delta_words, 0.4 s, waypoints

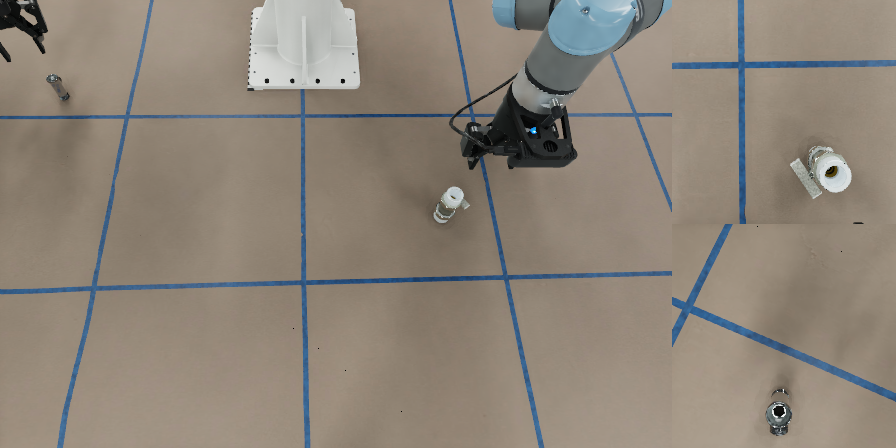R -602 689 680, 0 100 -9, -90 -4 -42, 62. L 301 629 405, 1 100 -1, -100 1 -3, 68. Camera 812, 4 91 41, 100 -5 0

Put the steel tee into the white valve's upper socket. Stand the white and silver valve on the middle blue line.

R right 1 down 7 away 20 ccw 1 close 7 L left 39 down 19 away 2 tipleft 1 close 6
